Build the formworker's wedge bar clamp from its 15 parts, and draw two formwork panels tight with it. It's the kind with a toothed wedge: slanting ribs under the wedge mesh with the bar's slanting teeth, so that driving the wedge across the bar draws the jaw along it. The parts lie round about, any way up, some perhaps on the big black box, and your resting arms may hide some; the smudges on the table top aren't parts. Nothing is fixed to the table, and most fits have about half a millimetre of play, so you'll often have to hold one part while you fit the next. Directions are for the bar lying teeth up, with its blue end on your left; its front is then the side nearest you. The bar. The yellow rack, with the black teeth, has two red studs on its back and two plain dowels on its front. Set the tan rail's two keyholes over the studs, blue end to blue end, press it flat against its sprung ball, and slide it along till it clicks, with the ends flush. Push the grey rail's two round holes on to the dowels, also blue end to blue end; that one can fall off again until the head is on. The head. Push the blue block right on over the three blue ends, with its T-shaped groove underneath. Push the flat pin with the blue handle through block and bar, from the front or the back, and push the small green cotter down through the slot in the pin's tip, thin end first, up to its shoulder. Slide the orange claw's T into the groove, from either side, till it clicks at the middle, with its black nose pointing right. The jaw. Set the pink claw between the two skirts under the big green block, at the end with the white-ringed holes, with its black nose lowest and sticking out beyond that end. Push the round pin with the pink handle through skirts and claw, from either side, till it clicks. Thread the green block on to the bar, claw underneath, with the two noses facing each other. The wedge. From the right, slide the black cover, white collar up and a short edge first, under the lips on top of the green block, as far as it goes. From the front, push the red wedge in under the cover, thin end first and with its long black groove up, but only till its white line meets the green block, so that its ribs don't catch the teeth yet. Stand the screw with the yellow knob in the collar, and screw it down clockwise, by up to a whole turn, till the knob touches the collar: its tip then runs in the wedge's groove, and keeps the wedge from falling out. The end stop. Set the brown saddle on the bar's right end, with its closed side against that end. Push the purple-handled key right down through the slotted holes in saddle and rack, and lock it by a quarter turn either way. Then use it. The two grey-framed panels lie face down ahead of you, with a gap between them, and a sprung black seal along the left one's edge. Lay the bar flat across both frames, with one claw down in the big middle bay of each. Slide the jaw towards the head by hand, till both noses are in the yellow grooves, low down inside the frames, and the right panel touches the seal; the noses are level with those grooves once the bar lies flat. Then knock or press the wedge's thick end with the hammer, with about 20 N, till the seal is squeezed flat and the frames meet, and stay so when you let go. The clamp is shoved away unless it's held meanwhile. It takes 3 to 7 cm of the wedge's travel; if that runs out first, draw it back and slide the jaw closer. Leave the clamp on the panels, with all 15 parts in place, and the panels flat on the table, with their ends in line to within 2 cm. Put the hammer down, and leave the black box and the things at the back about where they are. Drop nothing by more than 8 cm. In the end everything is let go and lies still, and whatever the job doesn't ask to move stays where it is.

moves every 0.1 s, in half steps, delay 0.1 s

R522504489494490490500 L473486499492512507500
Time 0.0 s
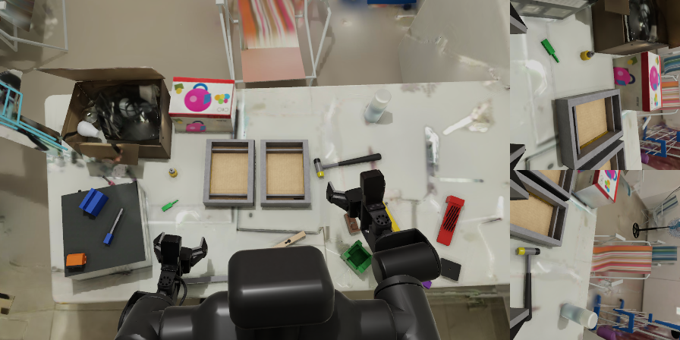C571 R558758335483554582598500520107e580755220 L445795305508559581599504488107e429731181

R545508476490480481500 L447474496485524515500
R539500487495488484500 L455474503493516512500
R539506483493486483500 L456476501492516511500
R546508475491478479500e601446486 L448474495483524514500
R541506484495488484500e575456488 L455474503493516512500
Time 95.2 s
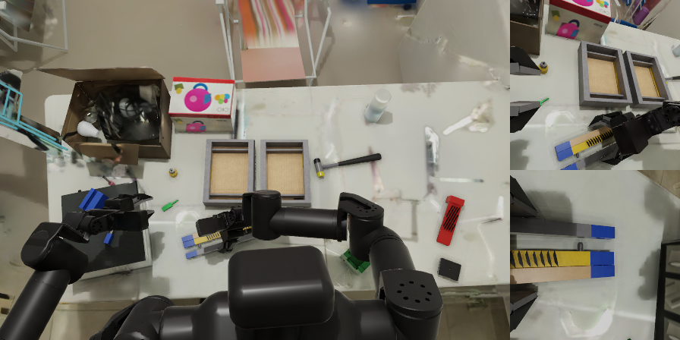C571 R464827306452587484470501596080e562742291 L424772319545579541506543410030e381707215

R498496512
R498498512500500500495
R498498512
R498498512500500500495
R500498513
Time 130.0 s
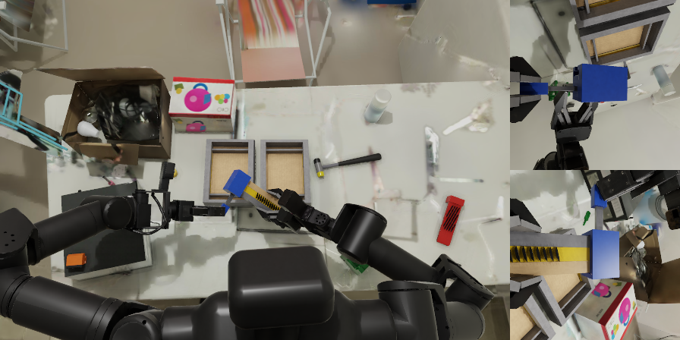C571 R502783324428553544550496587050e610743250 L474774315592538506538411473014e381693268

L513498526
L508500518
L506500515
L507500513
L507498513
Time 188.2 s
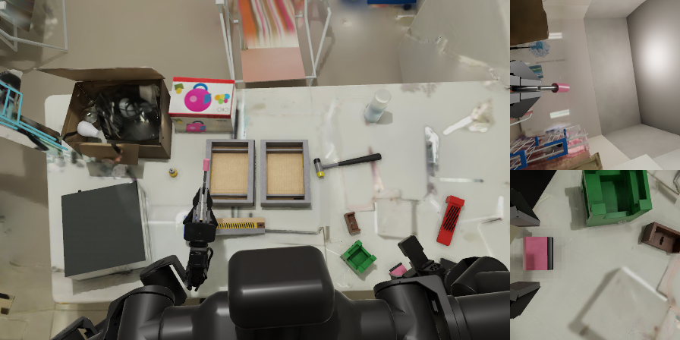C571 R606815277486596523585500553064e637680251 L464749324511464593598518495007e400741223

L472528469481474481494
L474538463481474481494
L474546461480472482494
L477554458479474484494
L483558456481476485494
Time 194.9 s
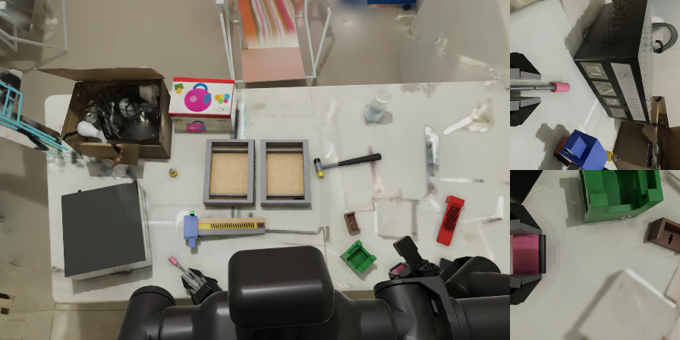C571 R605820278486596523585500553044e637686249 L442822277431538562567500574021e442750198

R503436499
R501480498
hold
hold
hold
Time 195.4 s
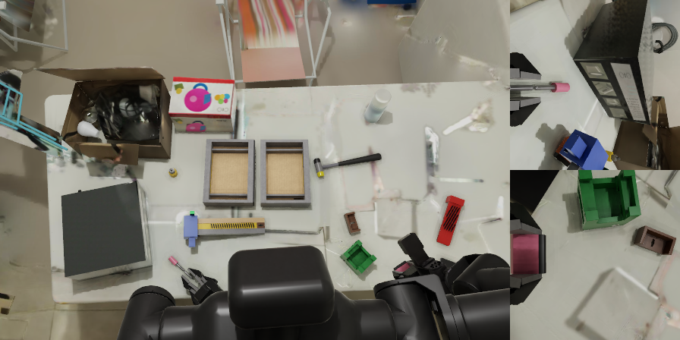C571 R605811278486596523585500553044e636675253 L442822277431538562567500574021e442749197

R487482520510490499490 L521488482
R473468538520478497490 L541474463
R477474531514484499490 L534482466
R479476530513486498490 L506466489496506486500
R475470539518480496490 L487442507495512477500
R475474534517482498490 L487442507497510480500
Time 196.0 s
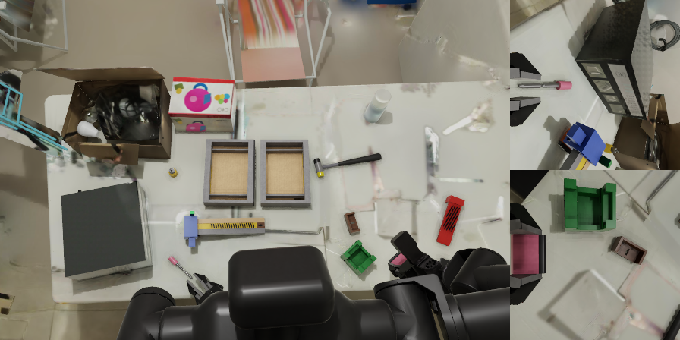C571 R599804285484593533576490564044e635672254 L447815273435543563569497572021e440745192

R476474532515484497490 L489444508498510478500
R474470536518482496490 L485438510495512475500
R475472534517482498490 L484438509498512478500e434442475
R473476533515482497490 L483438511498512478500e434440483
R470474538518480496490 L479436509495512477500
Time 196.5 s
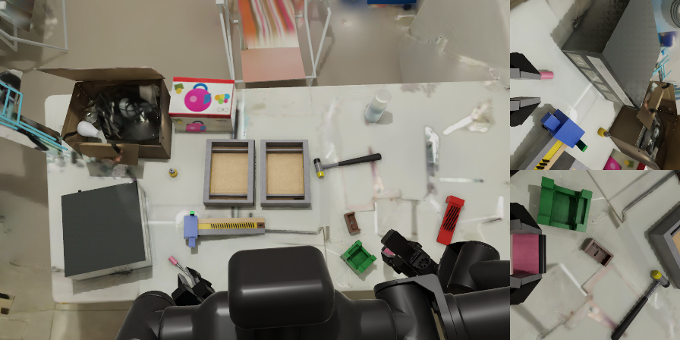C571 R593798293480588543564478574044e635670255 L444801276453557567574484565021e420732187

R470476534517482498490 L482438513496512477500
R468478533517484498490 L484438512496512477500
R464478537520480497490 L483434514497512476500
R466482534517482498490 L485438515498510478500
R461484538517482498490 L490444527495510475500
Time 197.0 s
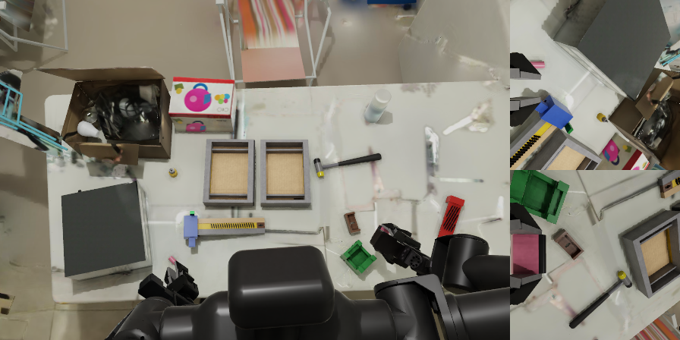C571 R585792302474581553550464579044e635671255 L440785279473568569575470559021e398716192

R448482545523476496490 L494444540495512468500
R464488528514484499490 L497460530499508481500e445450563
R464492524513486500490 L507478538499504481524e466476554
R454492534520480497490 L513486555496502470523
R462494527514486499490 L512480554500504479516
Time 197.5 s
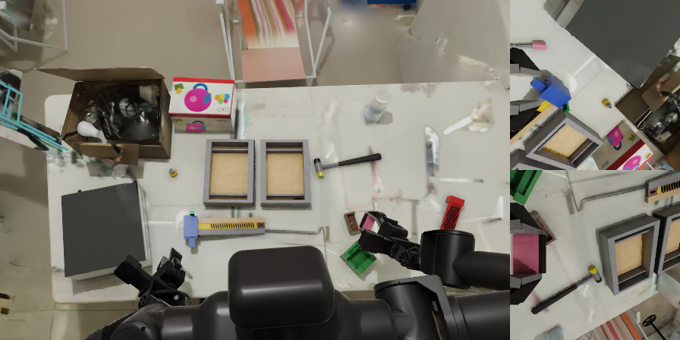C571 R575789311467572560534449579044e636677254 L439777287494575566569456557034e383704209

R462496525513486498490 L518488551498500483500
R454498530515480497490 L528496558495498477500
R454496530516484500490 L529488564500500479500
R462498527515486497490 L536488560500498484500e518558496
R459500525515484497490 L545494559496494482500
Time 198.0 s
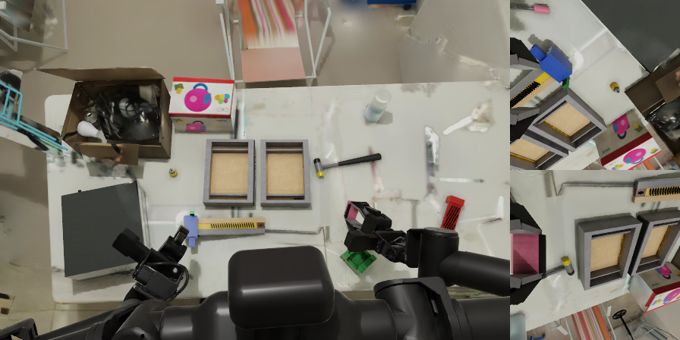C571 R564788318459565564520438576044e637689250 L446776300507578562560447560044e379706221

R458498527516484500490 L548494567496494482500
R476498519509492500490 L528492545501496489500
R476498519510490499490 L530494541500496491500
R464498524515484497490 L545506543492496486500
R456498526516484500490 L556500556493496483500
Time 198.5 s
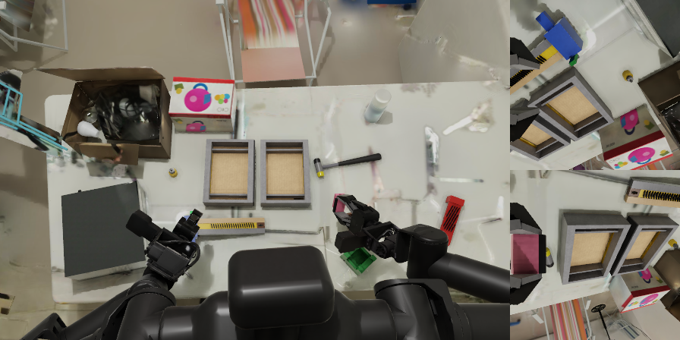C571 R555787324451558565508429570044e636701246 L456776311514580558551444565044e388726220

R475498516509492500490 L534496539497498489500
R473498517512490500490 L537502532493500487500
R459500521517482498490 L550512534486500483500
R457500520514484499490 L551508539489500483500
R459500521517484498490 L552510538487502482500
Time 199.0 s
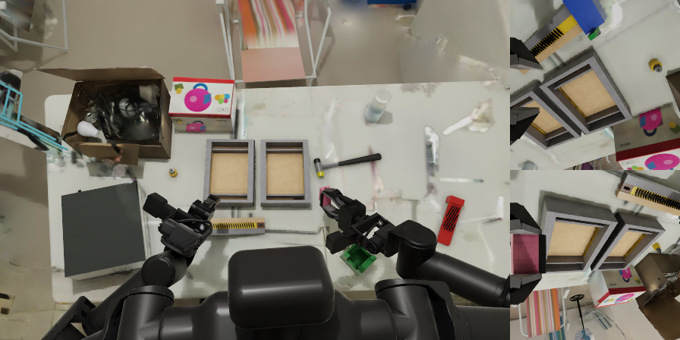C571 R547787328444551565499421561044e633712244 L467778319524582551543444570044e398740227

R450500521520480497490 L560516532482504479500
R458502518515484497490 L548512529486504483500
R460500519515484497490 L546512528486504483500
R454500518518480496490 L555518528482504479500
R460500515514484499490 L547514526484502482500
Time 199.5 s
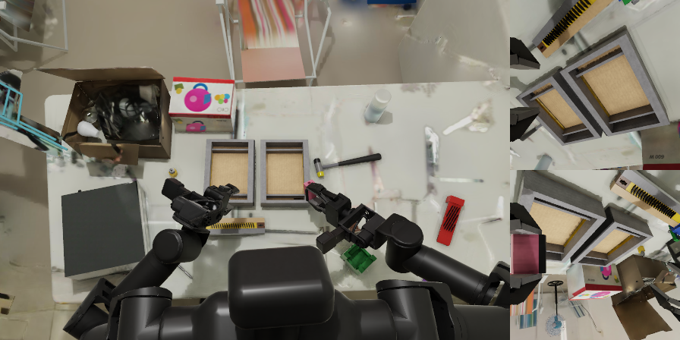C571 R535787332434542562486412546044e627723246 L482782327541583537536448577044e409750239

R464502512514484499490 L541526525489502487500
R461504513518480496490 L546538525491502491500
R462502511517482498490 L543540521491502491500
R459502512520480497490 L526522512496502495500
R452506508523476496490 L504508505
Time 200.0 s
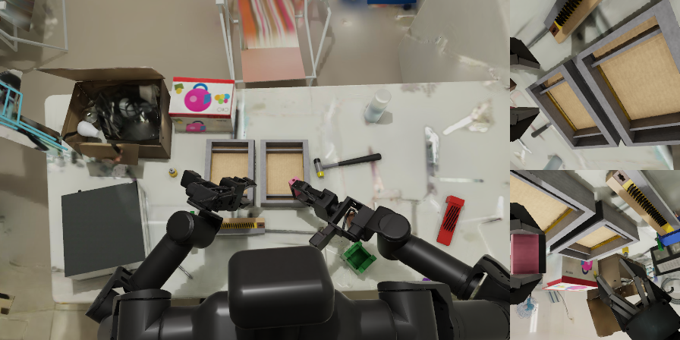C571 R526788335426536557478407531044e623729251 L493789332551581529532451581044e418754246

R451508507524474497490 Le488494509
R454508505525474495490 Le486492508
R458510502525474495490
R458512498525474495490
R463514493523474495490
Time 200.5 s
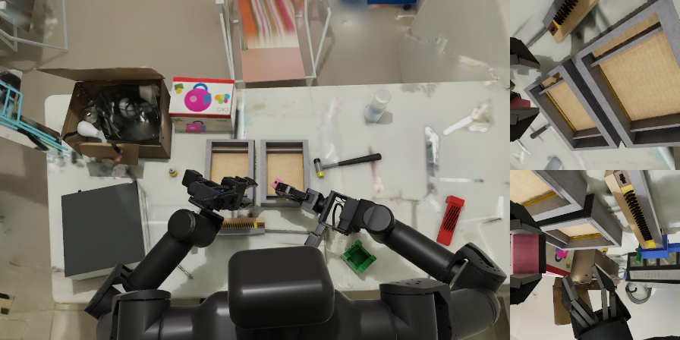C571 R513790335414527543470405500044e615736259 L494790332550582528533452581044e417753248

R464514492523472496490
R480508498513484498490
R483506498513488498490
R480510491515484497490
R477510492514484499490 Le490494506
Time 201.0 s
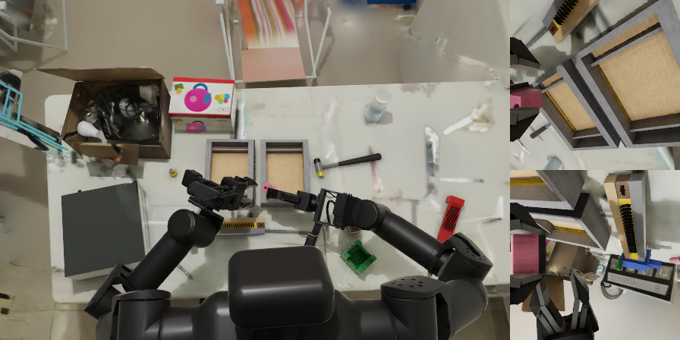C571 R506793333408524531469408478044e611738265 L494790333550582528532452581044e416753248

R488504498509490500490 Le489494508
R490504497505492498490
R489504496508492498490
R484504496510490499490
R486504497508490498490
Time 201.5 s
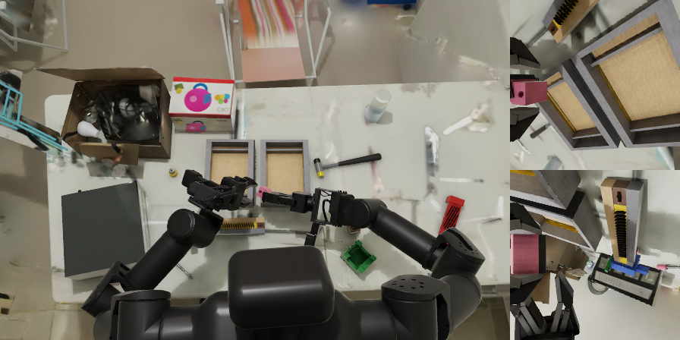C571 R503795331406523524470410467044e608739268 L494790333550582528532452581044e415753249

R488504498507490499490
R489504496507492499490e487508502
R492504498
R496498500
hold
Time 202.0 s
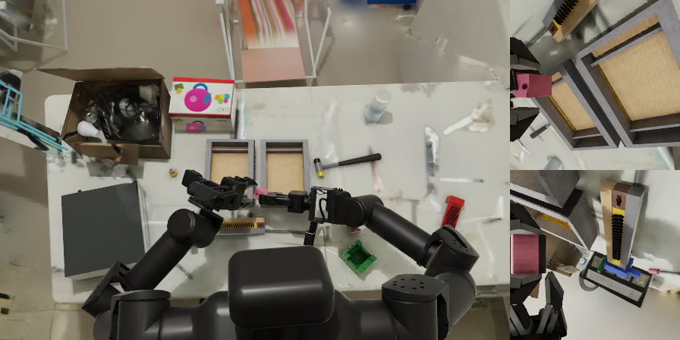C571 R501796330405523519471413461044e606740270 L494790333550582528532452581044e415753249

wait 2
L510516503
L519530506501500498500
L517526502
L511522504
L512520507
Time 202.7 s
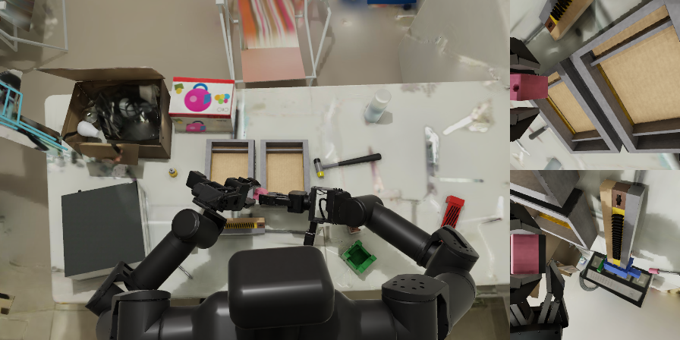C571 R501796330405523519471413461044e606740270 L496794333551581529532451581044e417753250

L511520504
L507512504
L505510503
L507510504
L508512502
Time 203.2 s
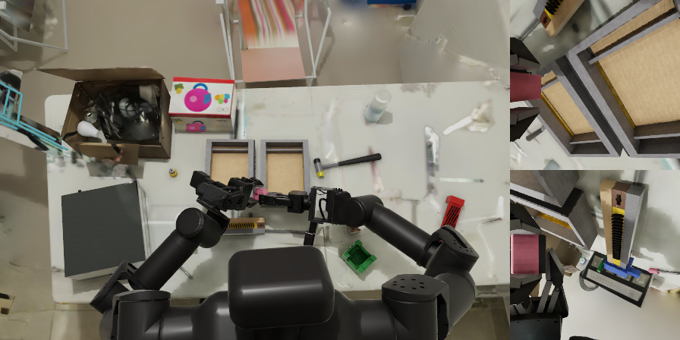C571 R501796330405523519471413461044e606740270 L498797334551581529532451581044e419754250

L507512504
L509512505
L507508504
L504504502500500500460
L500502500500500500460
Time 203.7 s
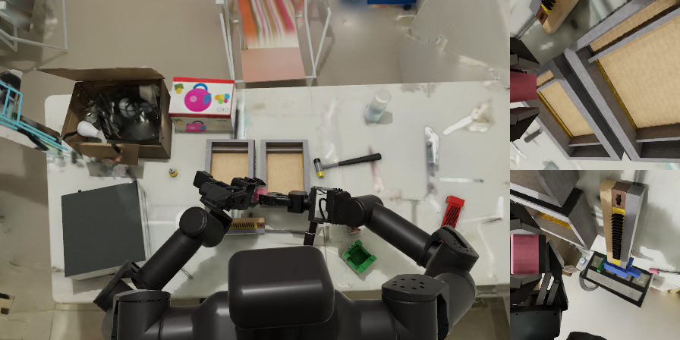C571 R501796330405523519471413461044e606740270 L500800335551581528532451581038e421755251

L500502500500500500468
L500500500500502500470
L500500500500502500470
L500500500500500500470
hold
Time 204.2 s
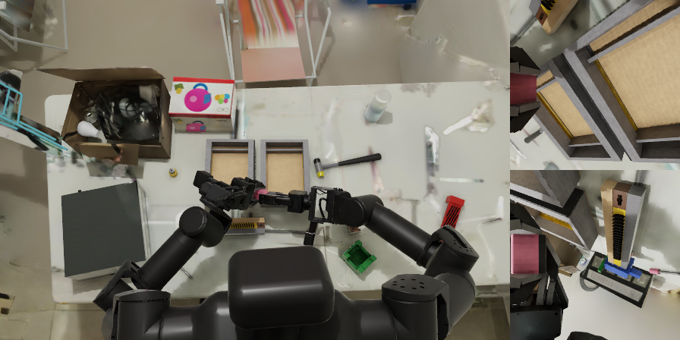C571 R501796331405523519471413461044e606740270 L500800335551581528532451581030e421755251

hold
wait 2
R500500500500500500515
R500500500500500500515
R500500500500500500513
hold
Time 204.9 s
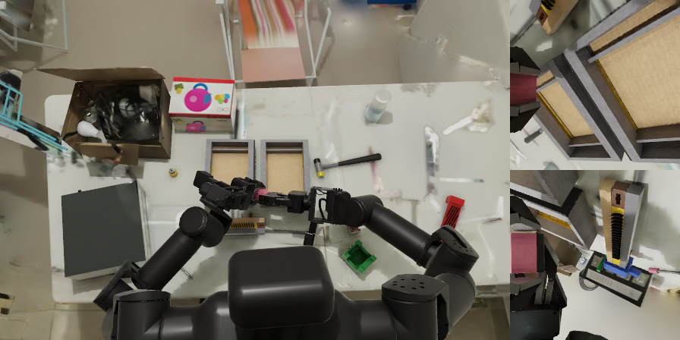C571 R501796330404523519471413461054e606740270 L500800335551581528532451581030e421755251

hold
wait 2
R513498500
R522496498
R524496497
R520496497
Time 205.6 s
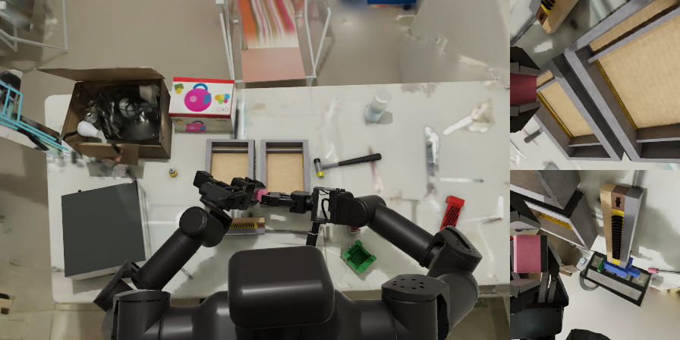C571 R503796330405523519471413461057e607739269 L500800335551581528532451581030e421755251

R517496498
R515496497
R515496497
R515498497
R513498500
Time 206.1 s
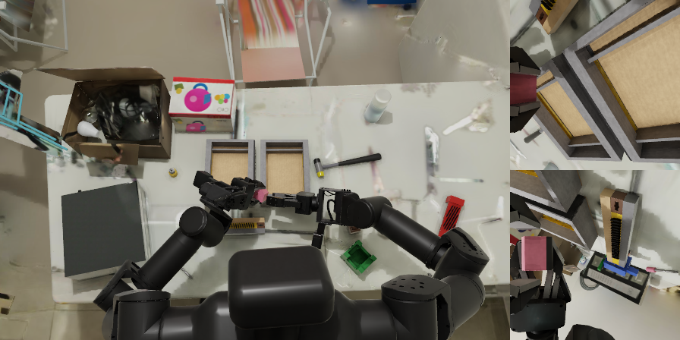C571 R506795329404523519471413461057e610737268 L500800335551581528532451581030e421755251

R507498499
R504498500
hold
hold
hold
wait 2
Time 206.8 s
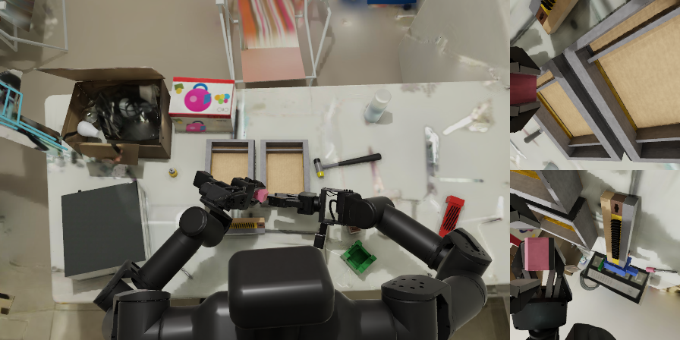C571 R508794329405523519471413461057e611737268 L500800335551581528532451581030e420754251

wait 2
L484492491512510502490
L467484482526518507490
L453482477531522510490
L458480473529522509490
L456482472529522509490
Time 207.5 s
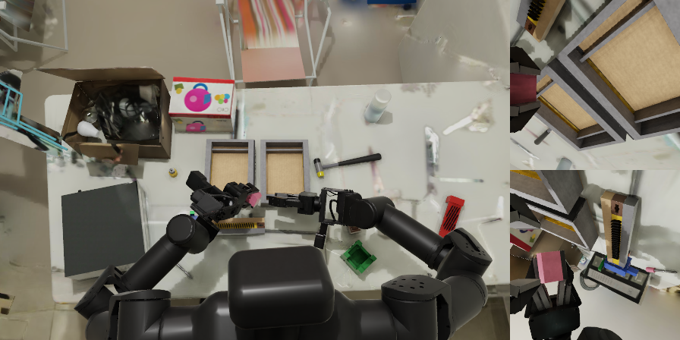C571 R508794329405523519471413461057e611737268 L493796332552577536544439566030e410750247

L461482472529522509490
L463486471529522509490
L470486468529522509490
L472490464529522509490
L477490463529522509490
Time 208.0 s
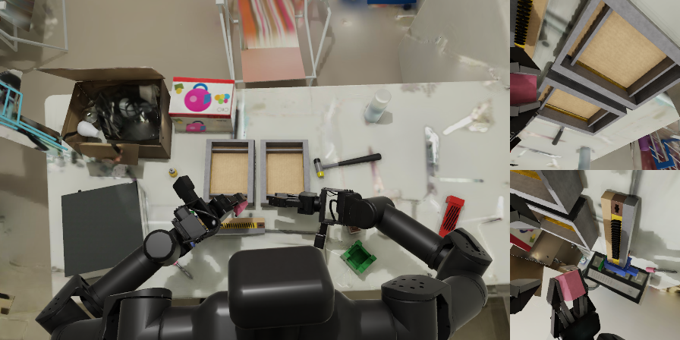C571 R508794329405523519471413461057e611737268 L484792326554569547559428537030e395738240

L481494460527522510490e466460470
L487496457527522508490e472462471
L492498457527522508490
L494500456527522508490
L501502457527522508490
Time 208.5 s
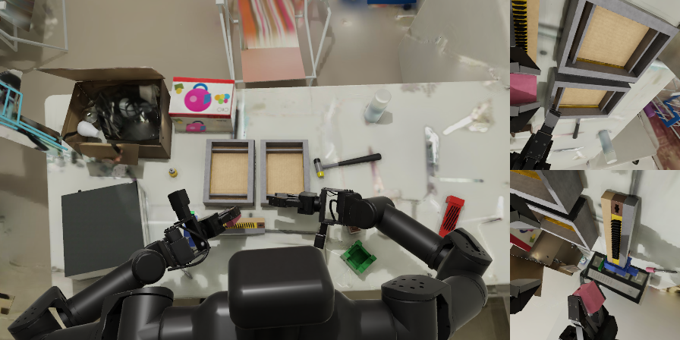C571 R508794329405523519471413461057e611737268 L481789317560559554569428503030e387728234

L504504455527520508490
L510502456527520508490
L516504454527522508490
L523504458527522508490
L525510459527520508490
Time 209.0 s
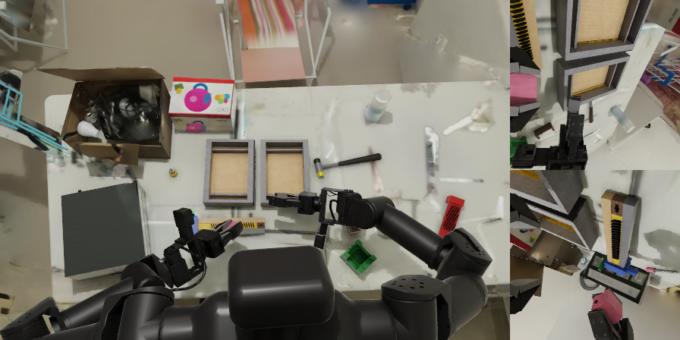C571 R508794329405523519471413461057e611737268 L483789307567548557572438469030e385724230

L530512462527520508490
L532516463526520507490
L536520467527520505490
L538526468527522508490
L542534473527522508490
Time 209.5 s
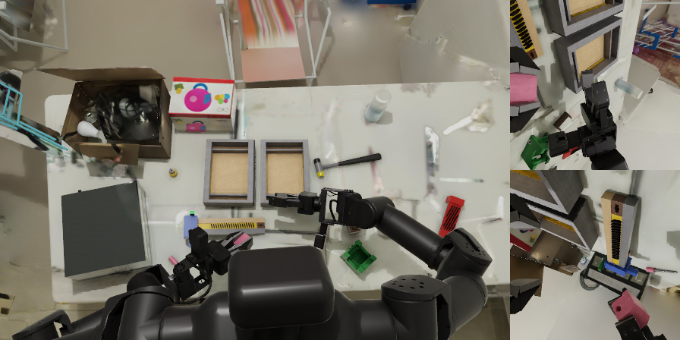C571 R508794329405523519471413461057e611737268 L492792298574538555567456440030e389729226

L544538478530520507490e542546482
L545546479528520506490e550552484
L547550480526518507490
L528534490516510504490
L530532491516512504490
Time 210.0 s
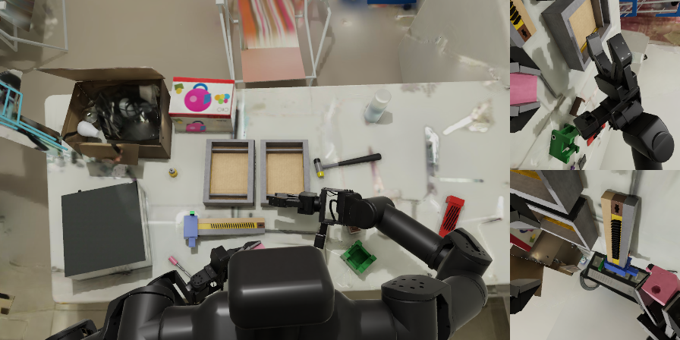C571 R508794329405523519471413461057e611737268 L503802293582530549556479420030e400741223

L540542490524516506490
L535536490516512504490
L524534493511510504490
L521534495514510503490
L519534494510508503490
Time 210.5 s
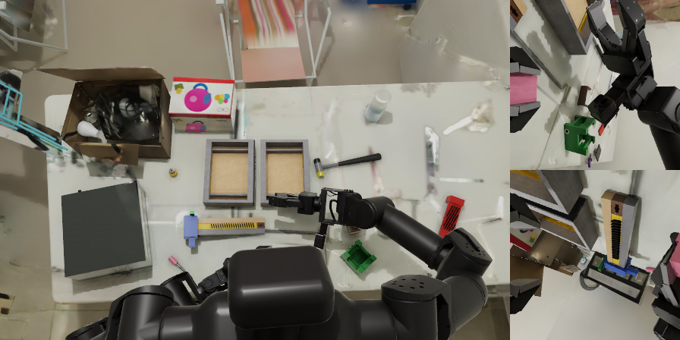C571 R508794329405523519471413461057e611737268 L510810290586526544547494412030e408748225

L516528495508506502490
L513518498506504501490
L505518498
L503516499
L501516498
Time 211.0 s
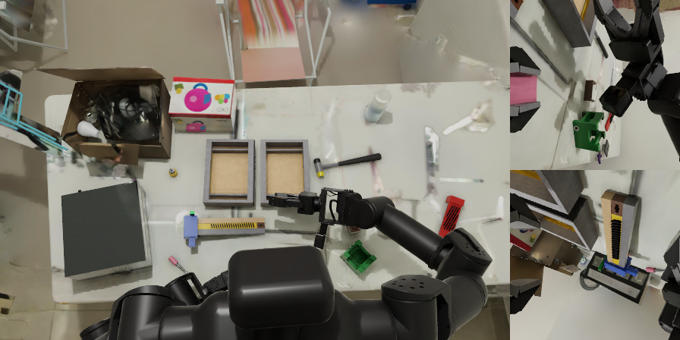C571 R508794329405523519471413461057e611737268 L513817290587525543544500410030e414751227

L503512499
L502512501
L502512501
L501510498
L501504498500500500515
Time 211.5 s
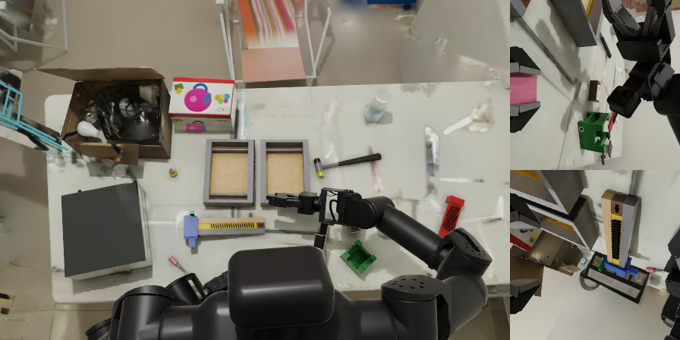C571 R508794329405523519471413461057e611737268 L513820290587525543544500410030e416753227

L501500498500500500515
L503500499500500500513
hold
hold
hold
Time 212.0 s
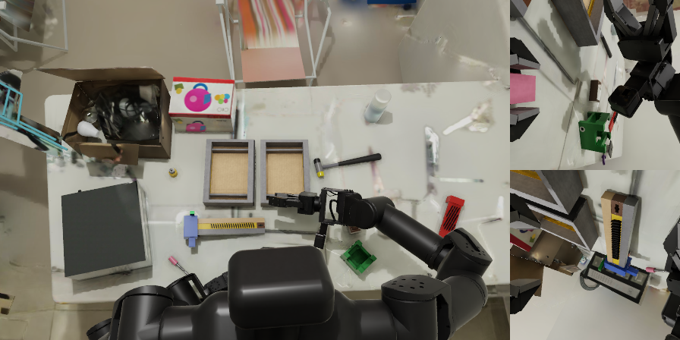C571 R508794329405523519471413461057e611736267 L514820290587525543544500410044e416753227

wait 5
R507488495494506503525 L473492487
R514476492485512506525 L447486476
R518472487481514506516 L433484468
R512480491488508505500 L455486478
R517474486484512505500 L462484482503510506500
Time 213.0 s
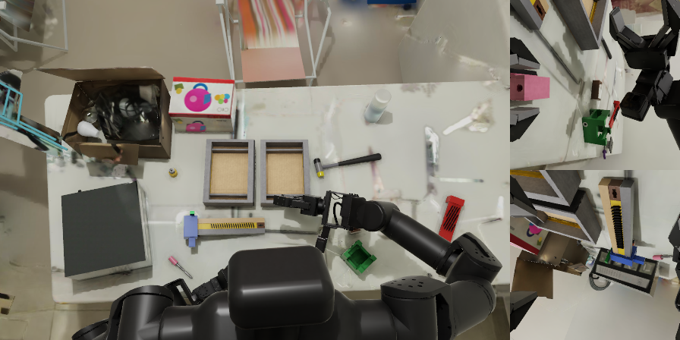C571 R510790328405521524472408472082e615734263 L504818285587526542544500410044e409748225

R525460484475520509500 L459476480505520512500
R531456476472522510500 L458476482506528519500
R532460474470522509500 L466472484507532520500
R533464473472520510500 L469472490509530521500
R536466472472520510500 L466478491508530523500
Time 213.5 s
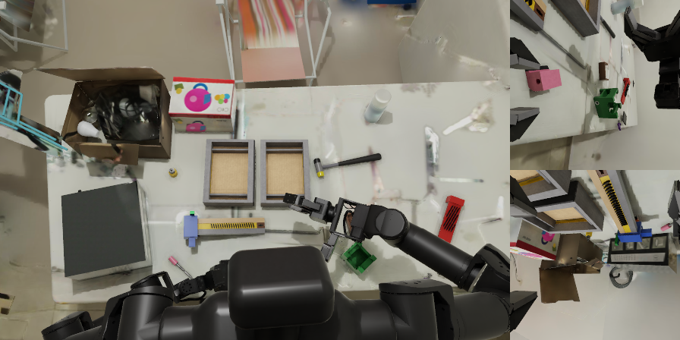C571 R517780324409521535477403496082e623728256 L496813280590535527526507404044e397739228

R540472469470522509500 L464482492508530523500
R541476466470522509500 L460486494510528524500
R543484462470520509500 L457492495509528525487
R546486461470520509500 L455496494506528526487
R549490461470520509500 L453496499508526527491
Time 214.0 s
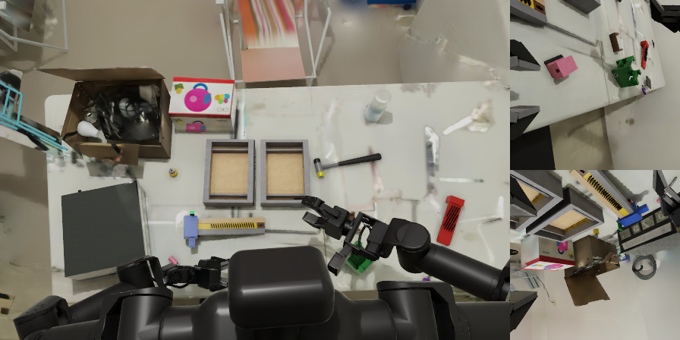C571 R529772317416524549490405529082e632711248 L485811276583556504493517402037e386727234

R551494457470520509500 L452496501508526527500
R552500458470522509500 L448496504508524527500
R552502455470522509500 L447498505510522528500
R552504455470520509500 L444498506511522531500
R553506456470520509500 L443496508509522530500
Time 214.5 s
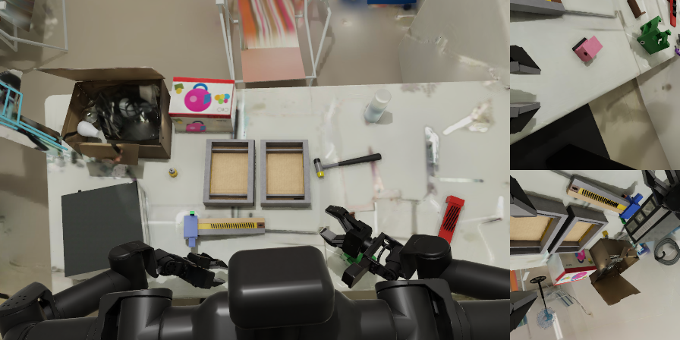C571 R541770308424529558506414551082e637693248 L473811275567574492469518407032e382719238

R552506458470520509500 L441496511509520530500
R552508458468520508500 L440498515511518531500
R552510458468522508500 L439498517512518532500
R554512459470522509500 L438498518511516534500
R552520460469520511500 L437502520511514534500
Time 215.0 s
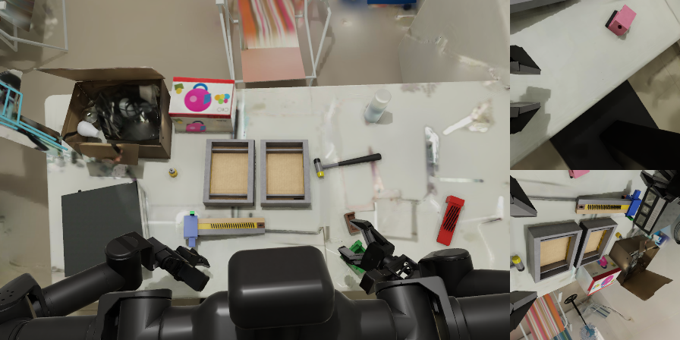C571 R555771299433540563526433569082e637678251 L457812278541591490448514416032e379711241

R552528462470522509500 L439508519512514532500
R549536465470522509500 L438518521512512532500
R543542467470520509500 L438524521512510532500
R528528479484512505500 L464516512506504519500
R522534480483514507500 L464520512506504519500
